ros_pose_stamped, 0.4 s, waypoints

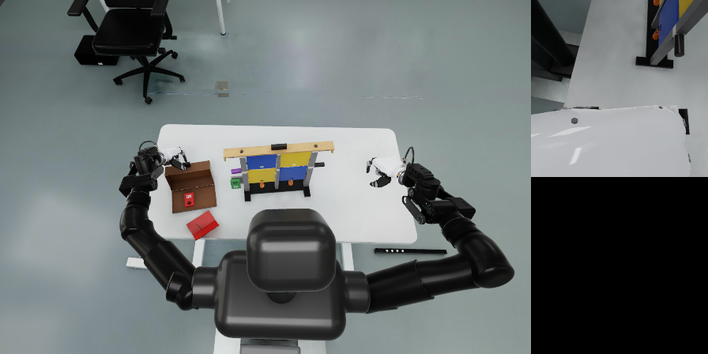R 400 -324 278, -3 50 -87, 98 18 7, 38, tips -54 108 197, -55 181 186, -64 128 153, -84 130 144, -104 131 134. L 524 396 125, 0 -63 -77, 97 18 -15, 39, tips 39 121 193, 43 185 194, 56 130 159, 76 134 150, 96 137 141. Camera -93 30 1190, 47 2 -88, 3 -100 -1
right_pose: {position: {x: 0.4002, y: -0.3236, z: 0.2783}, orientation: {x: -0.611, y: -0.749, z: -0.190, w: 0.173}}
right_gripper: {position: 0.0383}
right_thumb: {thumb_x: -0.0536, thumb_y: 0.1079, thumb_z: 0.1967}
right_index: {index_x: -0.0550, index_y: 0.1815, index_z: 0.1861}
right_middle: {middle_x: -0.0635, middle_y: 0.1283, middle_z: 0.1526}
right_ring: {ring_x: -0.0840, ring_y: 0.1305, ring_z: 0.1443}
right_little: {little_x: -0.1035, little_y: 0.1309, little_z: 0.1339}
left_pose: {position: {x: 0.5238, y: 0.3961, z: 0.1248}, orientation: {x: 0.582, y: 0.740, z: -0.265, w: 0.208}}
left_gripper: {position: 0.0392}
left_thumb: {thumb_x: 0.0388, thumb_y: 0.1207, thumb_z: 0.1930}
left_index: {index_x: 0.0431, index_y: 0.1854, index_z: 0.1940}
left_middle: {middle_x: 0.0556, middle_y: 0.1304, middle_z: 0.1590}
left_ring: {ring_x: 0.0757, ring_y: 0.1343, ring_z: 0.1501}
left_little: {little_x: 0.0956, little_y: 0.1375, little_z: 0.1410}

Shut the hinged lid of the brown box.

right_pose: {position: {x: 0.4003, y: -0.3235, z: 0.2783}, orientation: {x: -0.611, y: -0.749, z: -0.190, w: 0.173}}
right_gripper: {position: 0.0419}
right_thumb: {thumb_x: -0.0536, thumb_y: 0.1081, thumb_z: 0.1967}
right_index: {index_x: -0.0551, index_y: 0.1806, index_z: 0.1863}
left_pose: {position: {x: 0.5021, y: 0.3916, z: 0.1317}, orientation: {x: 0.600, y: 0.730, z: -0.257, w: 0.202}}
left_gripper: {position: 0.0365}
left_thumb: {thumb_x: 0.0388, thumb_y: 0.1206, thumb_z: 0.1930}
left_index: {index_x: 0.0431, index_y: 0.1855, index_z: 0.1940}
